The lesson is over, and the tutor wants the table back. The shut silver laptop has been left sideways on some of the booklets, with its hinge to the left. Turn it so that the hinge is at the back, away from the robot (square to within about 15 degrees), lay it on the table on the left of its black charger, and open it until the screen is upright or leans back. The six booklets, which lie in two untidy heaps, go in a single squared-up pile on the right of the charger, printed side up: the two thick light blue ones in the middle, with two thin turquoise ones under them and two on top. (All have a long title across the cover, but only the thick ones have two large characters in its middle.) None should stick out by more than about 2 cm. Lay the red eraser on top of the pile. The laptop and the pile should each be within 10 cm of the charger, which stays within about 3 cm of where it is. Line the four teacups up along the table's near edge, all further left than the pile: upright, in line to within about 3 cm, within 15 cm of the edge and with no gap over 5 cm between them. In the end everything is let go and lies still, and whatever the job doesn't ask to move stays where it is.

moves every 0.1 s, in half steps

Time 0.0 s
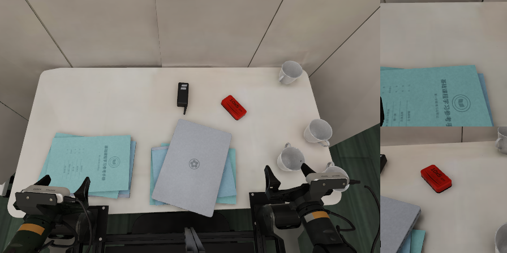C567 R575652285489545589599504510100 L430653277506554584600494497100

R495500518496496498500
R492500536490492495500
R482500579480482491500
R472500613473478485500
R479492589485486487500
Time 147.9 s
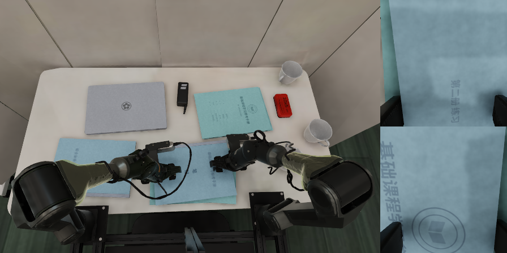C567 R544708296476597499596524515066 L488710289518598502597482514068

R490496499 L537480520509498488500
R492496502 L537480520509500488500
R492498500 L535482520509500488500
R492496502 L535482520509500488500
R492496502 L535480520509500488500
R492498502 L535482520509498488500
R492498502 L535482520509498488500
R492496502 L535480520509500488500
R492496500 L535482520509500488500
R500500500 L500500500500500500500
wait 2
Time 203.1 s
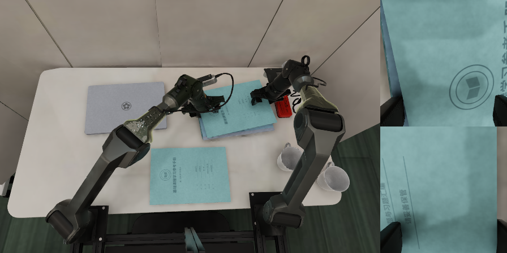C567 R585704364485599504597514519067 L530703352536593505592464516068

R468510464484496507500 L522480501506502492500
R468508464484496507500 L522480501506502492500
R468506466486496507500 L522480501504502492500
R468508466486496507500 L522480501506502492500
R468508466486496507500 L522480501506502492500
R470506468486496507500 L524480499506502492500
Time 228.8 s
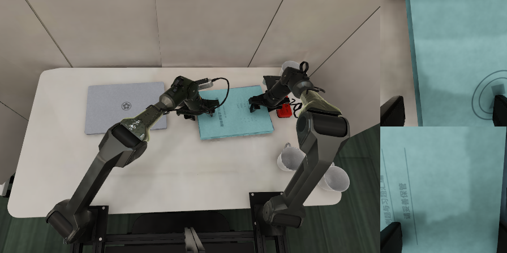C567 R583705356484599500598515512067 L525707350532595500594468512067

R482500499 L532470510509500488500
R482498501 L528468507509498488500
R484498505498494502500 L528466509509498488500
R485498509498492502500 L529466512509496488500
R487496513498492502500 L533466514509496486500
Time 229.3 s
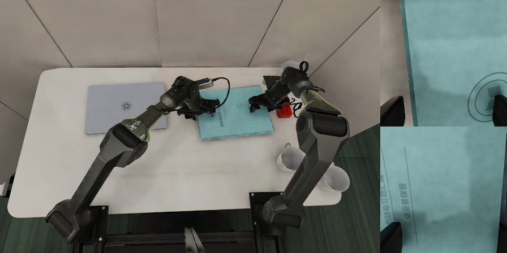C567 R583705356484599499598516513067 L526707350533594500594467513067

R489496519500492502500 L533466516509494486500
R489498523502490502500 L533464518511494487500
R491498528504490502500 L533464518511494485500
R490498530506492502500 L531464518511496485500
R492500530506492502500 L529466518511496487500
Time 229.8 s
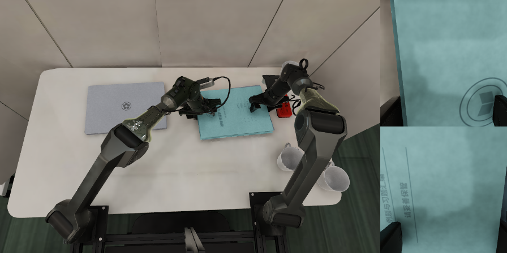C567 R583704356484598494598517514067 L527707351534594502593466514067

R491500528508494502500 L527466515509498486500
R493500526508494500500 L525464515509498486500
R493500526510494501500 L525466515509498488500
R491500528510494501500 L525464513509498488500
R491500528510494501500 L521466511509498488500
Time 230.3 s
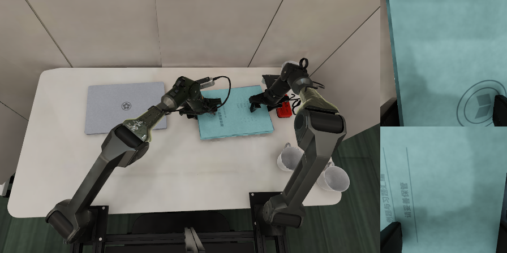C567 R583704356484598494597517515067 L528707352535594502593465515067

R491500526508496500500 L521468511507498490500
R493500520508498500500 L519470511507498490500
R493500514 L516470507506500492500
R492500508 L514472505504500492500
R492500508 L514474505504500492500
R492500508 L512476505504500494500
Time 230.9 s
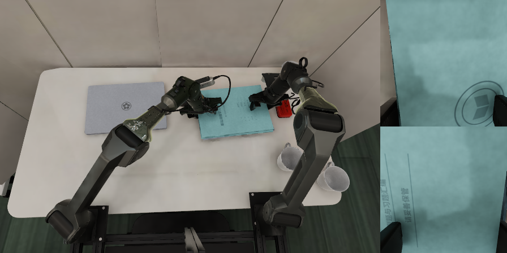C567 R583705358484599497597516517067 L529707353536593504592464515068

R492500508 L512478503504500494500
R492500500 L510480501
R490500499 L508480500
R490500499 L508482500
R492500500 L508484500
R492500500 L508486500
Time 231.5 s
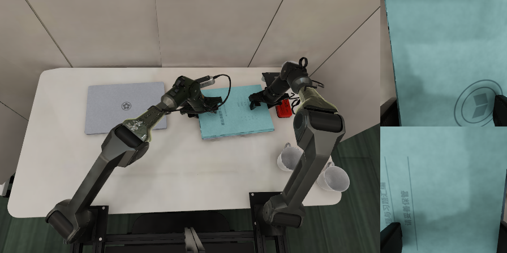C567 R584705359484599498597516517067 L529706353537593504592463516068

R492500498 L506490500
R492500500 L506490500
R492500500 L506490500
R492500498 L506490500
R492500498 L506490500
R492500498 L506492500
R492500498 L506492500
R492500498 L506492500
R492500498 L506492500
R492500498 L506492500
R492500498 L506492500
R492500498 L506492500
R492500498 L506492500
R504500500 L494498502500500500500
R516500503500502504500 L484506503500498502500
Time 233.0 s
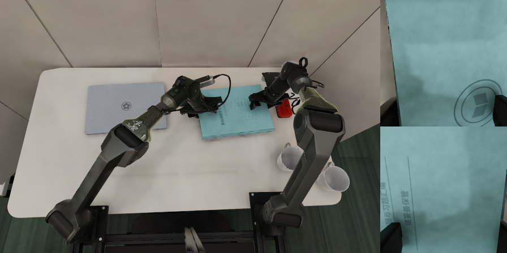C567 R584705359484599498597516517067 L529706353537593504592463516068

R520500503 L476506503
R524498503 L470508500
R528492501 L466512498
R532486500 L460516498496502506500
R536470498 L460504498494502506500
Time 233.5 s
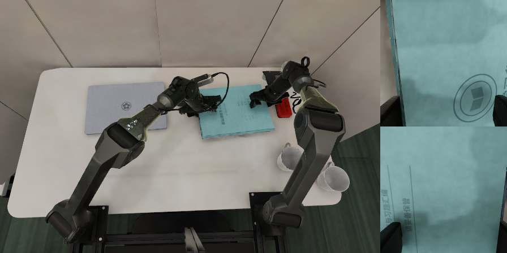C567 R584704361481598499596519519067 L529702353541591507590458515068

R540456496 L460492498494502506500
R540442492498504496500 L460482498494500506500
R539436488502504496500 L458484496492500508500
R543436486504506494500 L454490494489502509500
R547438488506506494500 L450496491487502511500
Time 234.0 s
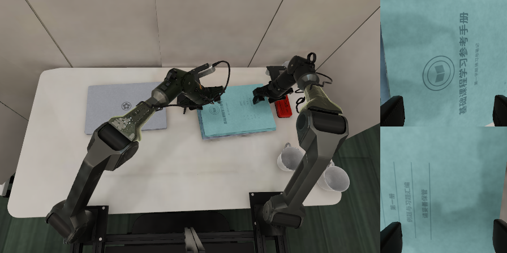C567 R585698362481598502596518520067 L531686354550586513585449513068

R575456492515512491508 L418522504503516522492
R600470495525516487508 L385558518518528535492
R620478504533520484513 L338586527539546550487
R628480511539520482510 L308600532555556561490
R616482508537520482509 L291600515558566571486
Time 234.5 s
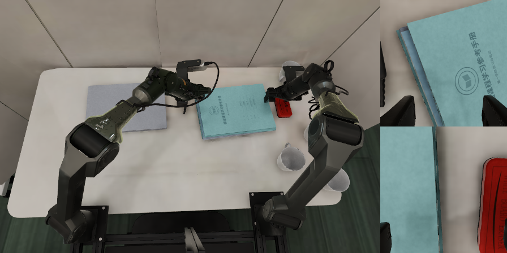C567 R599696364487597522598510514085 L513681358544585529589462476049

R604486506535518484505 L290594497558572575490
R580488500527514485500 L297592469552574579487
R562488497519512489500 L302592449548576583491
R546486492510508493500 L312594426541576586487
R537482490504506494500 L319594410537578588490
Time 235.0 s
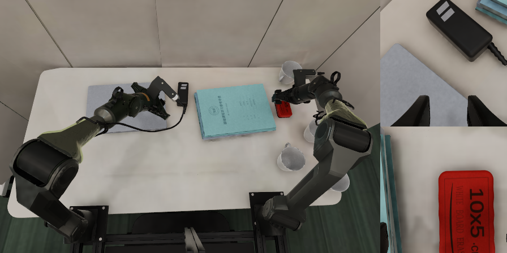C567 R608698366494593536599503510088 L481684354528579554568523431027

R533480490502506496500 L332594391533578588487
R531478488500506496500 L340594377531578590491
R531478488500506496500 L363596369526574583489
R531480488500506496500 L399590395509552565493
R525484489 L406592387508550567500
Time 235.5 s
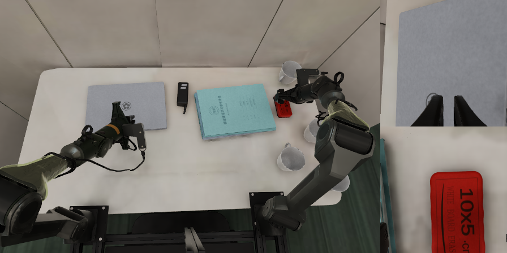C567 R610696366495592538600502508088 L458689336522569569511568428009

R515492491 L411610407501536556500
R506498492 L410634423495526550500
R502498496 L431624448486512533500
L448612457481506523500
L466592456475506517500
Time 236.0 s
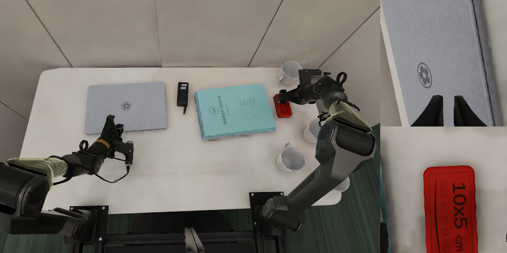C567 R611696365496593537600501507088 L447697333515563577489578438009

L475582451471506512500
L479578447469506512500
L481578445467504510500
L481578443467504510500
L481578443467504510500
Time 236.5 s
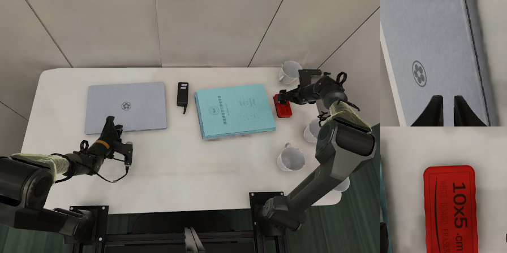C567 R611696364496593537600501507088 L446699332515563576488578438009

L485564451472504508500
L490542465480502507500
L495522482490500503500
L496510492
hold
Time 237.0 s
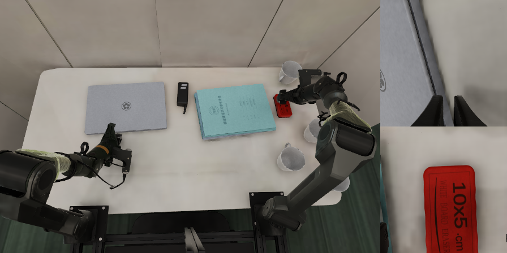C567 R611696365496593537600501507088 L445707326513573567483569429009

hold
hold
hold
R502512504
R502522504
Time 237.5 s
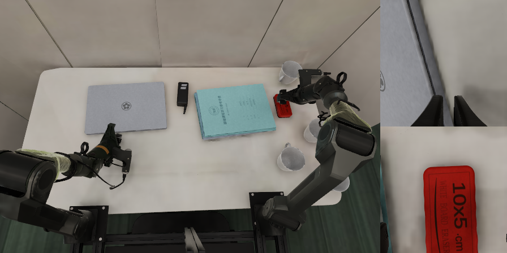C567 R611696365496593537600501507088 L444708326513573567483569429009

R504544508
R505566512
R503574512
R501576510
R500566506500498500494
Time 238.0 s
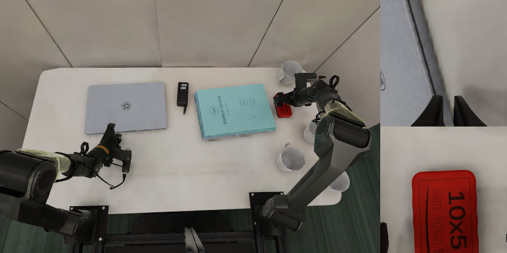C567 R612705367497593537600501507087 L444707326513572568483569429009

R498558504500498500494
R496546500500498500495
R496538500
R496530498498500502463
R496524496498500502463
